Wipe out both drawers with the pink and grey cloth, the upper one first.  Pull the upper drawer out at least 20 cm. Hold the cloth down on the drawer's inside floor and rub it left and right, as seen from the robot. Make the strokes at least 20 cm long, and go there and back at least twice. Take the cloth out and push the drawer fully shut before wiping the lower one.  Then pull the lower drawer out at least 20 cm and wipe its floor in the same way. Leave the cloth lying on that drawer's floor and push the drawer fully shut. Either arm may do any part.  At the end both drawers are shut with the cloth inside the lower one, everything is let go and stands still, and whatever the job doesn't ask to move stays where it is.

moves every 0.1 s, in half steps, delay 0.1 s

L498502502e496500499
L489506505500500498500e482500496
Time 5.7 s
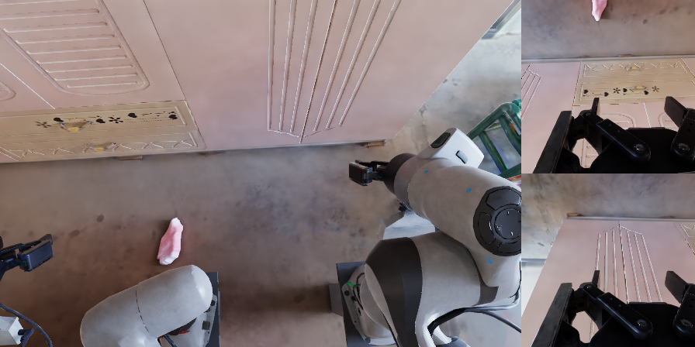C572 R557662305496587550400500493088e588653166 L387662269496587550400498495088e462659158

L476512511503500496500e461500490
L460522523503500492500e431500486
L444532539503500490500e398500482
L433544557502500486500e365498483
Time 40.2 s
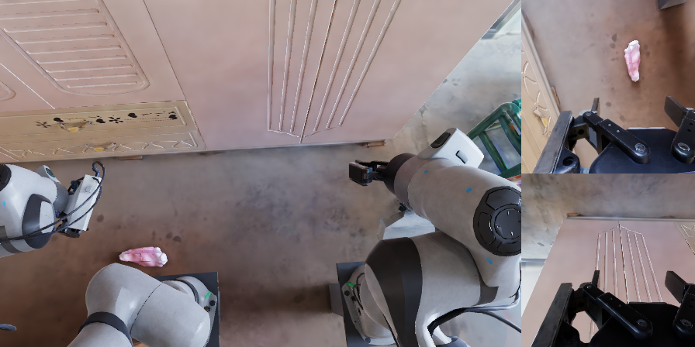C572 R557662305496587550400500493088e588653166 L373744296507600501484502401088e403614202

L448458464490500503500e567446542
L449458460488500502500e573440557
L449458459488500502500e577436571
L451460461486500502500e579434584
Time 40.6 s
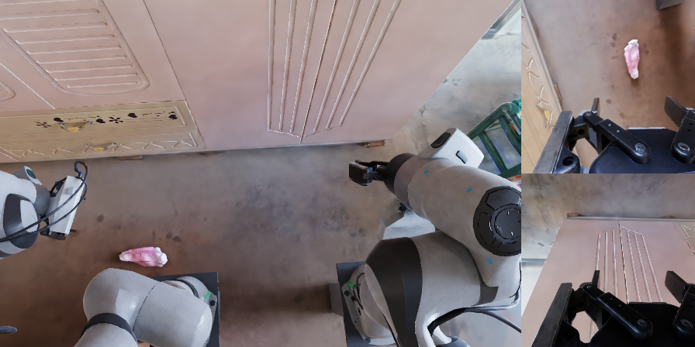C572 R557662305496587550400500493088e588653166 L368737294510599503484504401088e409611202

L455466461486502502500e577436596
L459472464486504498500e572440605
L464480471488504496500e566446616
L469488475489504492500e557452625
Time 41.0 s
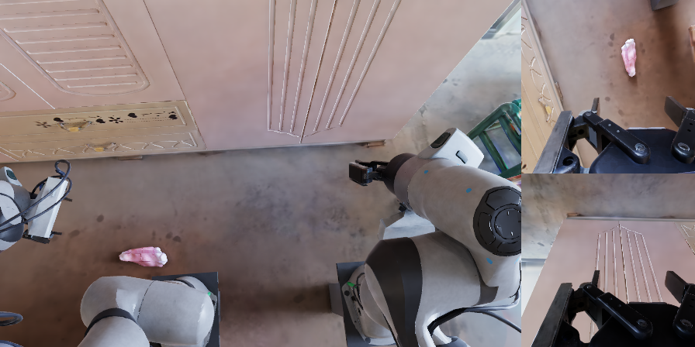C572 R557662305496587550400500493088e588653166 L363729291513599503483505402088e419604209

L472500482491506491500e546460634
L477512491493506489500e535468640
L482526499498508486500e520478646
L487540506500508484500e505488650
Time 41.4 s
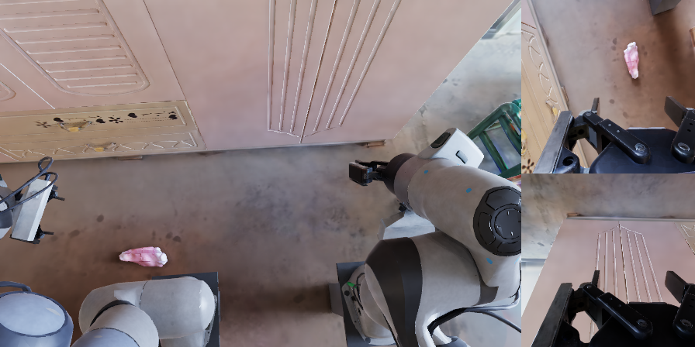C572 R557662305496587550400500493088e588653166 L361725292519598506480510403088e426599221

L490556513505508480500e487498650
L495570522509508479500e471508647
L498584530514506476500e452518643
L499594536517504476500e437528634
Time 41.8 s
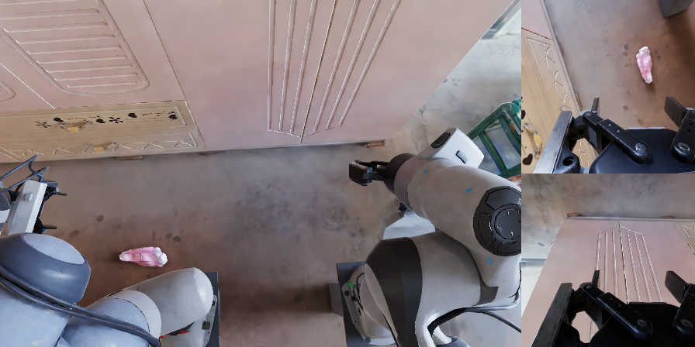C572 R557662305496587550400500493088e588653166 L362729297528595515476522405088e427598236

L500602544524504475500e422538624
L501608551530502476500e410546610
L504612557534498476500e399554597
L504612561540494477500e390562581
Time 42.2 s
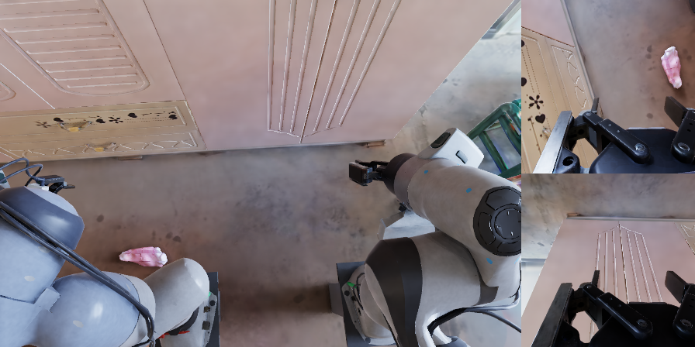C572 R557662305496587550400500493088e588653166 L363738306538588530476540412088e420601250

L503610567544490478500e384568564
L500606571545486480500e380572548
L496598574547482484500e378576531
L491590576550478487500e380580517
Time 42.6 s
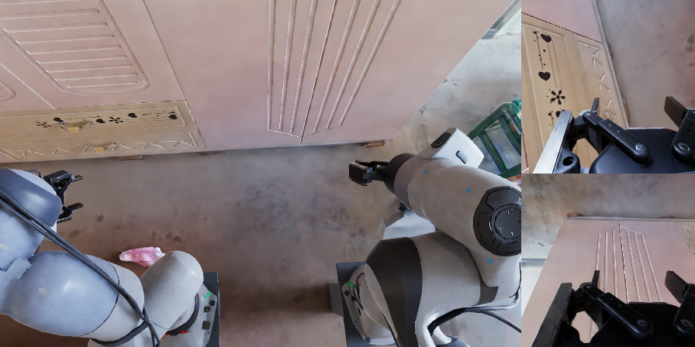C572 R557662305496587550400500493088e588653166 L363748318542574551482563424088e407608258

L485580577550474489500e384580504
L479570576550472491500e388582492
L472560573547468495500e392582481
L464552570545464496500e399582472
